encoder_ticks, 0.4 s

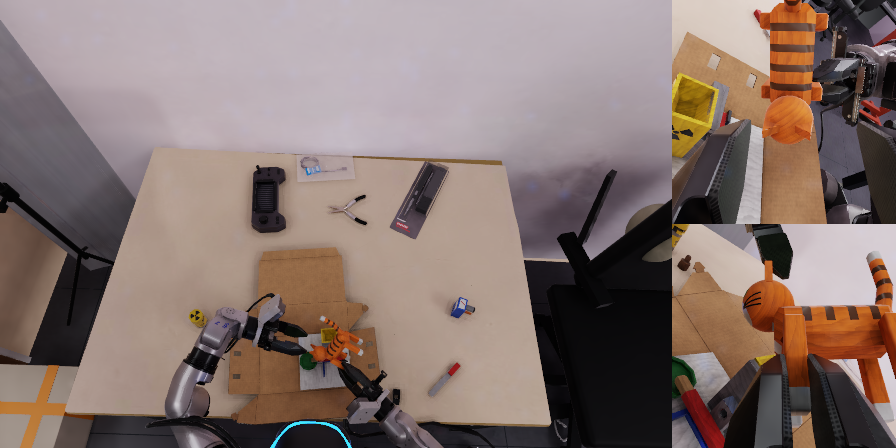R joints -3 -60 31 -33 0 -12 -9, 239 -47 129, 66 75 3, 55 -51 66, 11. L joints -67 54 -36 19 -62 52 -73, 284 48 160, -14 -95 -27, -78 -6 63, 52. Camera 67 -23 1098, 48 1 -87, 5 -100 2
2018,1365,2399,1668,2047,1913,1946,11,1286,2658,1638,2266,1346,2641,1215,52

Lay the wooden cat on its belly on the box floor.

1997,1378,2416,1688,2035,1883,1963,0,1272,2672,1602,2271,1315,2620,1222,54
